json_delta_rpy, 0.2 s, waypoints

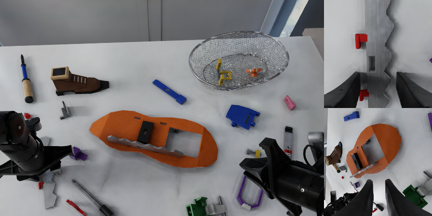R 269 -183 151, 57 49 -66, -51 -42 -75, 15. L 326 268 12, -1 0 -100, 29 -96 0, 46. Camera 83 -6 643, 56 -2 -83, -3 -100 0

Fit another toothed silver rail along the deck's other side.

{"right": {"position": {"x": 0.1, "y": 0.1, "z": 0.1}, "rotation": {"roll": 0.1, "pitch": 0.0, "yaw": 0.0}}, "left": {"grip": 0.00}}
